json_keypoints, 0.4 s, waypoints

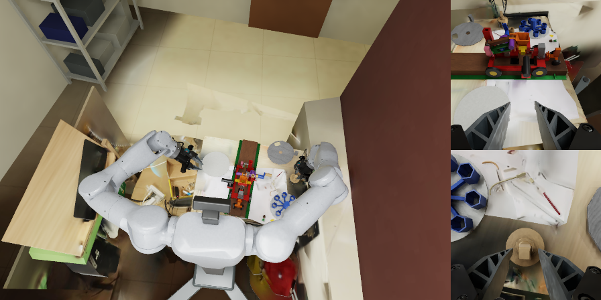R 432 -395 68, -5 24 -97, 98 20 0, 29. L 369 109 191, -6 -71 -70, -100 9 0, 28. Camera -155 -47 1355, 48 3 -88, 10 -99 2
{"right": {"points": [437.8, -424.0, 183.9, 407.6, -400.0, 67.6, 455.9, -390.4, 67.5]}, "left": {"points": [376.0, 193.6, 275.4, 345.2, 110.9, 190.8, 392.8, 106.8, 190.9]}}

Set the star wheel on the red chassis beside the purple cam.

{"right": {"points": [438.1, -422.9, 179.7, 407.4, -399.3, 63.4, 456.1, -389.5, 63.2]}, "left": {"points": [375.8, 193.5, 275.3, 344.7, 110.8, 190.6, 392.9, 106.7, 190.8]}}
